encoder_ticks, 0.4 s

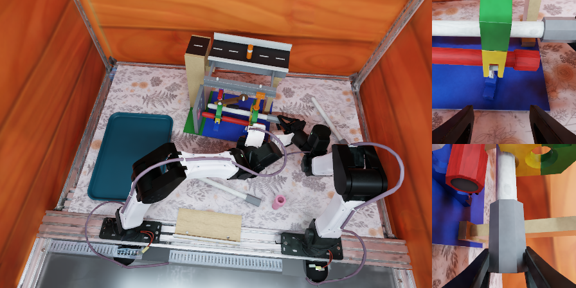R joints 4 106 32 61 -34 -86, 429 -192 106, 78 59 -18, 26 -4 97, 28. L joints -64 117 80 -12 -48 -39, 335 -86 111, 85 -8 -52, -10 -99 -2, 49. Camera -135 19 940, 47 2 -88, 8 -100 2
2097,3254,2418,2746,1664,1065,28,1320,3379,2956,1913,1508,1604,49

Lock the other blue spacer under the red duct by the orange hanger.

2135,3290,2445,2752,1702,1077,0,1320,3379,2956,1913,1508,1604,50
